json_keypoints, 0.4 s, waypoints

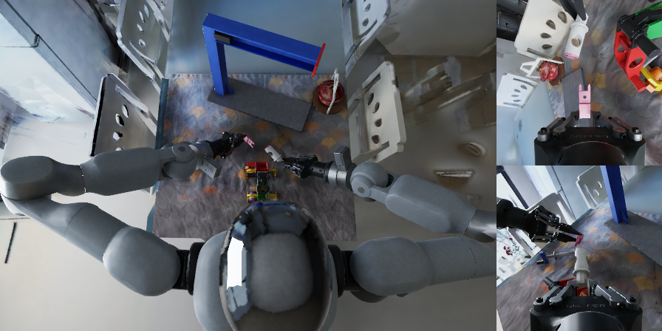R 346 -69 189, 37 75 -54, 70 -61 -37, 16. L 434 58 170, 51 -60 -62, -55 33 -77, 17. Camera -8 28 1217, 31 1 -95, 2 -100 -1
{"right": {"points": [301.6, -159.0, 254.2, 333.0, -57.4, 195.7, 358.5, -79.6, 182.2]}, "left": {"points": [372.8, 129.9, 243.9, 424.1, 64.5, 155.3, 444.5, 52.1, 184.2]}}

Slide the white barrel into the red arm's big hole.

{"right": {"points": [326.2, -189.2, 242.9, 338.8, -93.5, 170.9, 357.2, -100.6, 167.4]}, "left": {"points": [335.6, 140.0, 233.1, 383.9, 76.6, 142.8, 400.2, 75.7, 154.4]}}
